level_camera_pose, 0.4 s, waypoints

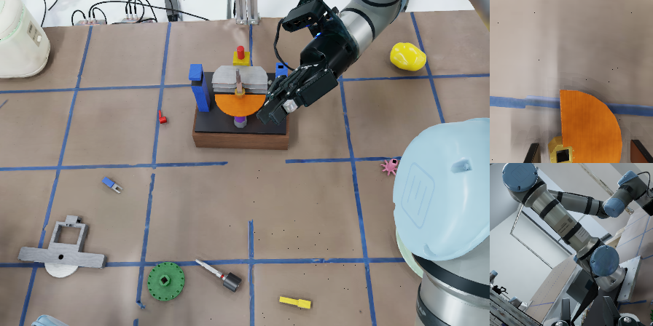R 16 473 301, -67 2 -74, -51 71 48, 33. L -628 790 96, 1 100 0, 99 -1 11, 83. Camera 802, -5 91 42, 100 5 0
R504618325433502426449571548033 L343698274501600500599499511083

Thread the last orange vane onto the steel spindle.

R504618325433502426449571548034 L343699274501600500599499512083
